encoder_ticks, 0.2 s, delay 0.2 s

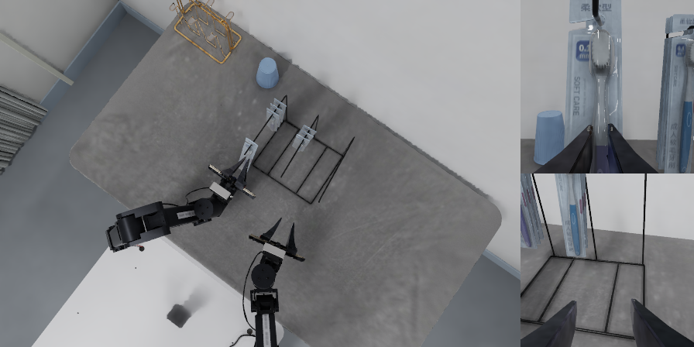R joints 38 80 36 29 26 6, 366 -107 188, 94 21 -27, 22 -98 1, 36. L joints -36 120 46 91 -36 11, 448 103 184, 98 3 21, 3 -100 -1, 9. Camera 365 -20 1214, 8 6 -100, 59 -81 -1
2485,2954,2453,2374,2344,2119,36,1636,3409,2576,3080,1633,2172,9

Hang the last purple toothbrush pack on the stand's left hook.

2485,2954,2453,2374,2344,2119,36,1688,3526,2715,3117,1691,2196,0
